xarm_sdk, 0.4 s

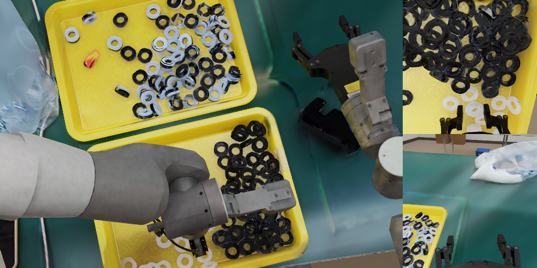R 465 -245 141, 95 11 -28, 12 -99 3, 70. L 224 17 21, 0 0 -100, -100 -6 0, 33. Camera 122 27 1098, 23 -5 -97, -22 -97 0
right.set_servo_cartesian([465.3, -244.9, 141.1, 174.4, -73.6, 12.5])
right.set_gripper_position(850)
left.set_servo_cartesian([224.2, 16.6, 21.2, 179.7, -0.1, -86.4])
left.set_gripper_position(402)

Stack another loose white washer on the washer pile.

left.set_servo_cartesian([224.0, 16.3, 15.8, 180.0, 0.0, -86.6])
left.set_gripper_position(220)
